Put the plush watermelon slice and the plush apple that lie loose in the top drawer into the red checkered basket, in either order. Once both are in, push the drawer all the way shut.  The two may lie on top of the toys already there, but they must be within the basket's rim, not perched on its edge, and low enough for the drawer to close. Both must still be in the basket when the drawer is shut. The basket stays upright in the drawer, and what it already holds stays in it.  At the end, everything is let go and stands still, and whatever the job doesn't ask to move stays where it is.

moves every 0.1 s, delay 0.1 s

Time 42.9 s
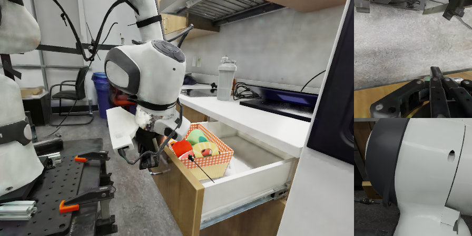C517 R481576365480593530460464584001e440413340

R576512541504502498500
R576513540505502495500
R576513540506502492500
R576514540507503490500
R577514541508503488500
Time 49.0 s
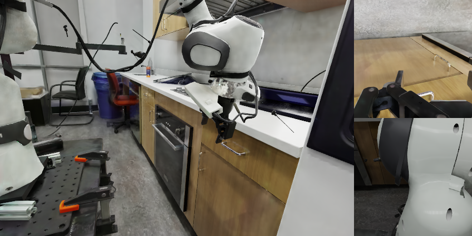C517 R532558389492592538457463582089e451420343

hold
hold
hold
hold
hold
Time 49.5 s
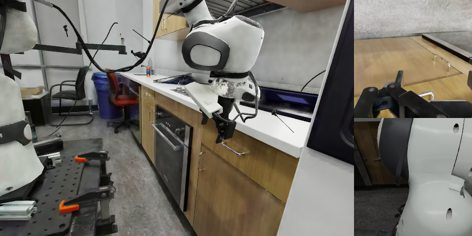C517 R532558389492592538457463582089e451420343

hold
hold
hold
hold
hold
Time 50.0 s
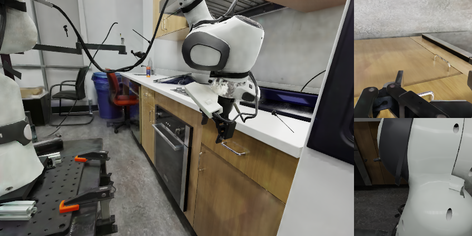C517 R532558389492592538457463582089e451420343

done
